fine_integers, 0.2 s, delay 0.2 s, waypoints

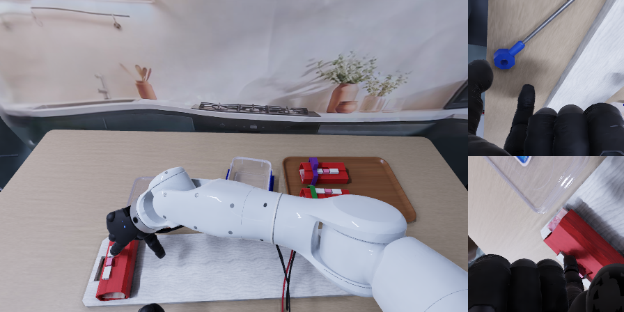R 387 230 85, 8 -13 -99, -7 -99 12, 92, tips -44 -95 208, -35 -213 200, -10 -146 111, 0 -145 100, 18 -139 91. L 161 143 47, -23 -26 -94, 83 -56 -5, 43, tips 10 122 206, 12 172 198, -2 137 116, 12 137 103, 26 136 94. Camera 84 -9 698, 69 0 -72, -1 -100 0
38667,22954,8536,30106,-1052,1251,9164,-4364,-9535,20768,-3505,-21330,20005,-1012,-14553,11111,21,-14525,9994,1778,-13925,9083,16095,14309,4734,26265,14120,-5017,4296,983,12238,20616,1160,17235,19842,-181,13686,11575,1207,13718,10288,2632,13572,9399

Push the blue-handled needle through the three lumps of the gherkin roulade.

38536,22680,8049,29947,-1041,1325,9400,-4292,-9562,20776,-3466,-21299,20009,-1013,-14553,11111,20,-14526,9993,1779,-13925,9084,15405,13527,2584,26491,13934,-5032,4123,981,12228,20620,1157,17239,19844,-181,13686,11575,1207,13718,10287,2623,13577,9391
